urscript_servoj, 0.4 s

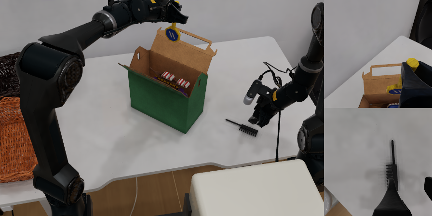R joints -9 108 -19 -51 -24 -10, 247 -278 92, 34 25 -91, 77 -63 11, 44. L joints -38 98 -80 -24 12 29, 415 -35 417, 66 -61 -44, -71 -71 -7, 14. Camera -399 157 989, 63 -12 -77, -19 -98 0
servoj([-0.1577, 1.8890, -0.3365, -0.8932, -0.4218, -0.1772]) # right
rq_move(142) # right
servoj([-0.6557, 1.7038, -1.3980, -0.4143, 0.2062, 0.5085]) # left
rq_move(218) # left

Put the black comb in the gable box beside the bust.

servoj([-0.2151, 2.0962, -0.4156, -0.9770, -0.4690, -0.1515]) # right
rq_move(139) # right
servoj([-0.6815, 1.8049, -1.3374, -0.1861, 0.0086, 0.1964]) # left
rq_move(255) # left
